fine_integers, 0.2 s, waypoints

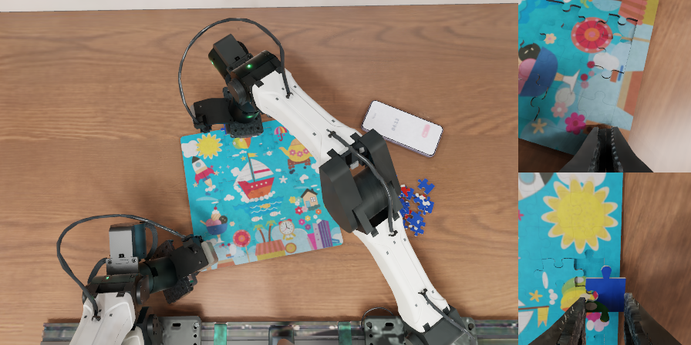R 423 95 52, 7 25 -97, 98 18 11, 26. L 138 157 20, 28 -59 -75, -90 -43 0, 0. Camera 27 30 890, 33 1 -95, 0 -100 -2
42299,9485,5191,-19141,-23260,-3608,2573,13801,15704,2019,22302,-14010,8325,0

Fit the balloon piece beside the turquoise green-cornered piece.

41519,9654,3029,-18962,-23401,-3023,2242,12996,16237,1058,22667,-14151,7775,0
